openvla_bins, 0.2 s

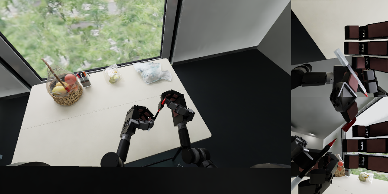R 93 8 734, -17 -87 -46, -54 -31 78, 7, tips -20 94 158, -22 112 141, -38 116 104, -36 136 81. L 43 130 773, 79 -60 -11, -7 10 -99, 7, tips -18 -100 155, -23 -117 136, -38 -122 102, -39 -140 76. Base. Camera 863, -1 -59 -81

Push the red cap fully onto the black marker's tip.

128 128 128 128 128 128 13 128 128 128 128 128 128 128 128 128 128 128 128 128 128 128 128 128 128 13 128 128 128 128 128 128 128 128 128 128 128 128 128 128 128
